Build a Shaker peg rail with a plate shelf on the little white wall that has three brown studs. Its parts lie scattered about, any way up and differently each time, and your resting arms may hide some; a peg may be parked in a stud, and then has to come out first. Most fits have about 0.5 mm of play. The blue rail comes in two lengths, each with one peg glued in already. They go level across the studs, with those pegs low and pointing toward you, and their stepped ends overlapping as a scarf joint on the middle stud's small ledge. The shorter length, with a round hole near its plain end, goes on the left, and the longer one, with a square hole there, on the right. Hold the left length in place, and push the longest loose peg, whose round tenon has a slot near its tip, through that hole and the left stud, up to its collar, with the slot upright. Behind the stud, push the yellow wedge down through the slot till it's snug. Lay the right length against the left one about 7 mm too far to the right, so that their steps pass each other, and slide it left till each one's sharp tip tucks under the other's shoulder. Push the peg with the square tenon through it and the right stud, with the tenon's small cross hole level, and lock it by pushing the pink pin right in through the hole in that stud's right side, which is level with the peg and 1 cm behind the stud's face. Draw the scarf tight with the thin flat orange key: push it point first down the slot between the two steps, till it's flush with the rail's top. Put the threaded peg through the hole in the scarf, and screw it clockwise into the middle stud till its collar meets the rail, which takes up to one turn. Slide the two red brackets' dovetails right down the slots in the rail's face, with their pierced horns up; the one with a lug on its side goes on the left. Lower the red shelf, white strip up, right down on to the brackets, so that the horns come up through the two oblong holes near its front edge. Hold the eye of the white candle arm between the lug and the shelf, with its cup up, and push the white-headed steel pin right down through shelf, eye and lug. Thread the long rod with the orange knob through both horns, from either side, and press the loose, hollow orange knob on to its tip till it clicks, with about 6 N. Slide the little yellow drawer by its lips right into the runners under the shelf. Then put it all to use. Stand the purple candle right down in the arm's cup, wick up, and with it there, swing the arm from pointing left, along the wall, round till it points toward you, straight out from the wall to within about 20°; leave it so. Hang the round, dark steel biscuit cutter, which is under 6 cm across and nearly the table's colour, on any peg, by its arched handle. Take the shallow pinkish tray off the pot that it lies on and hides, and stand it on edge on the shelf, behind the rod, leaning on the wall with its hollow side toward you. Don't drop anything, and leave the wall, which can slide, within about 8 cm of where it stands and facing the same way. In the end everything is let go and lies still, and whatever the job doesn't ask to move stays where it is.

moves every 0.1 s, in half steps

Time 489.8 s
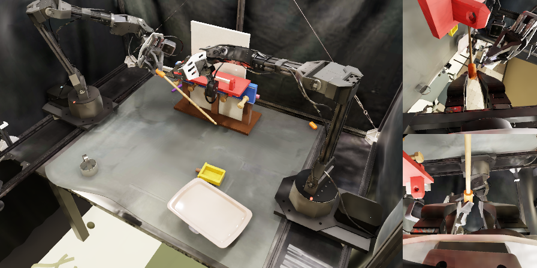C543 R471642481423553535546509588028 L462645487541535416546412486017

R511504502
R509506502
R509506502
R509504502
R506504503
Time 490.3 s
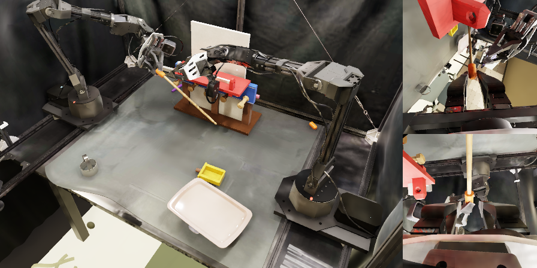C543 R472642481423554535546509588028 L462645487541535416546412486017

R504502501
R500502500
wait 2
R513500498500500500508 L485502502503502497490
R527500494497500497508 L469504507507504495490
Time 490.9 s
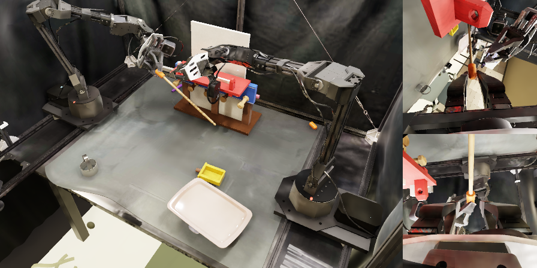C543 R474642481424554535547510588033 L460646487540535415546412485017

R556494489498498493505 L438502512514510488490
R576488482498498490500 L417502514519514482490
R608482479499500486500 L392510518528518474490
R632480476499500483500 L378518522535520470490
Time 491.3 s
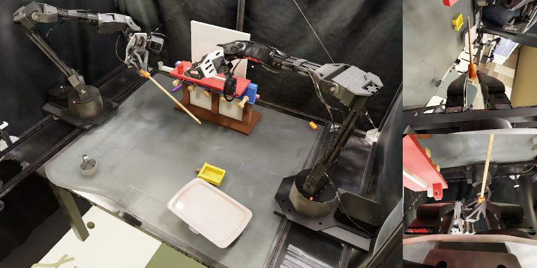C543 R489639478427559534547508588036 L446646489537542417533411470017

R649486481499504480500 L378526530542522465490
R657494488499508477500 L384536539546520464490
R653508501499514475500 L404538556552520458490
R652516511497516473500 L417536571556520453490
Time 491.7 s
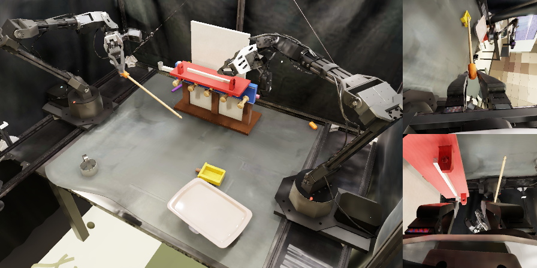C543 R517637477438568539554502584036 L427651497539555426503419441017

R648530523496520472500 L428528577551524455490
R648538533494524473500 L429524579549528458490
R642548534490526475500 L431512562536530463490
R640554532488528478500 L431502543525530466490
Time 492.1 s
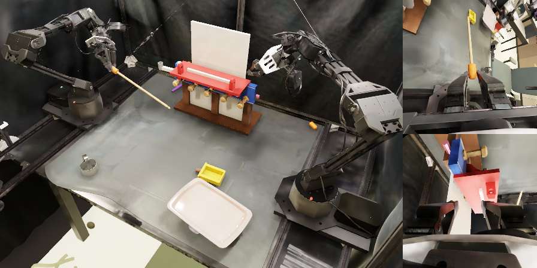C543 R543642482455577546567495574036 L414654508543563436470443423017

R639564523483528480500 L450488544515524468490
R638570517482530481500 L467478554511518467490
R635580506479530484500 L490474585505506467490
R630588496477530487500 L506474610503498467490
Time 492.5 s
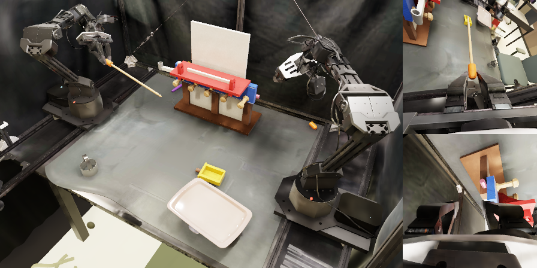C543 R564650484470583547579494562036 L409651516548559436453456424017

R626598492475528489500 L512484618500492473490
R621602491474526490500 L514492615500490476490
R615608498474522490500 L514500598499488483490
R614612505474520493500 L513504584499488486490
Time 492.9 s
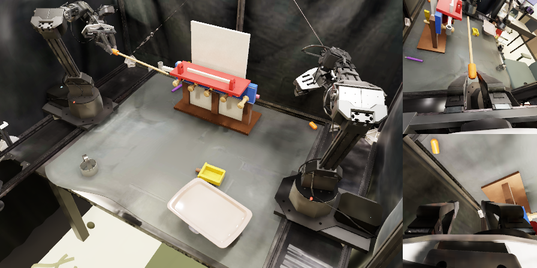C543 R589667483484591538589496546036 L412650536560550438451462422017

R607616516474516493500 L517502553498492490490
R603620520474512493500 L521502527500496494490
R591614525478506494500 L526500507
R581604527481502494500 L529496494
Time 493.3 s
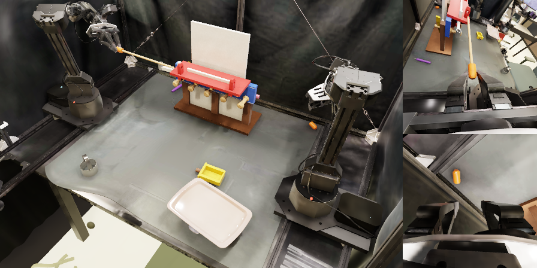C543 R606686486490596527592498539036 L415651541564548440452463420017

R561592522484502497500 L519496493
R542584519489500498500 L510496495
R521568513493496499500 L503498497
R506558511494496500500
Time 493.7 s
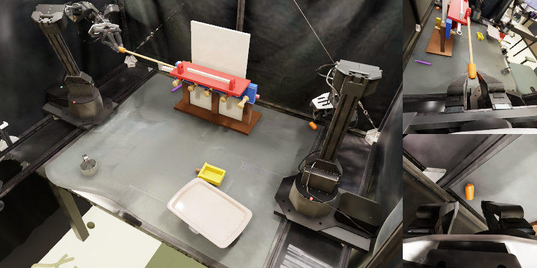C543 R613699489492597521592500538036 L417651541564548440452464420017

R500536508
R497520503
R497510503
R497508503
R499508504
